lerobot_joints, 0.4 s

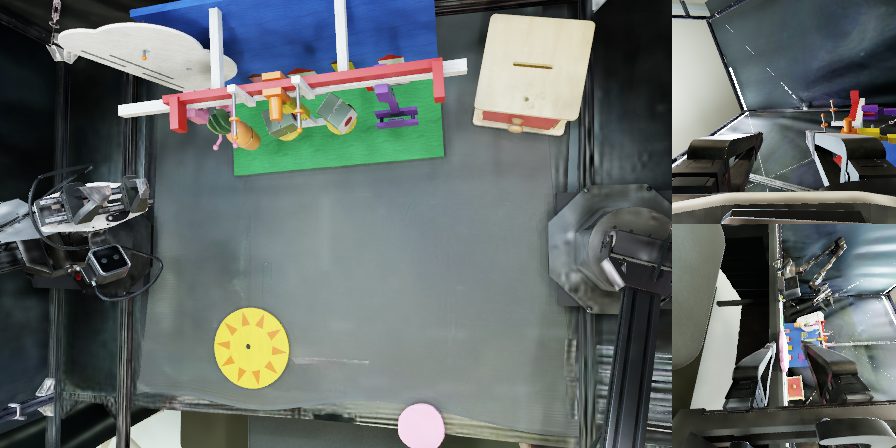R joints 74 68 -29 -74 109 43, -374 -165 10, 63 78 0, 1 0 100, 38. L joints 30 -34 77 21 -76 84, 73 195 339, 9 -87 48, 24 -45 -86, 40. Camera 1 -209 875, 5 23 -97, 1 -97 -23
{"right_j1.pos": 74.4, "right_j2.pos": 68.4, "right_j3.pos": -29.1, "right_j4.pos": -74.2, "right_j5.pos": 108.6, "right_j6.pos": 42.9, "right_grip.pos": 60, "left_j1.pos": 29.8, "left_j2.pos": -34.3, "left_j3.pos": 77.0, "left_j4.pos": 21.4, "left_j5.pos": -76.3, "left_j6.pos": 83.7, "left_grip.pos": 65}

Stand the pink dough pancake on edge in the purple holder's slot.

{"right_j1.pos": 74.2, "right_j2.pos": 67.8, "right_j3.pos": -27.9, "right_j4.pos": -74.2, "right_j5.pos": 108.2, "right_j6.pos": 43.2, "right_grip.pos": 60, "left_j1.pos": 29.8, "left_j2.pos": -34.3, "left_j3.pos": 77.0, "left_j4.pos": 21.4, "left_j5.pos": -76.3, "left_j6.pos": 83.7, "left_grip.pos": 65}
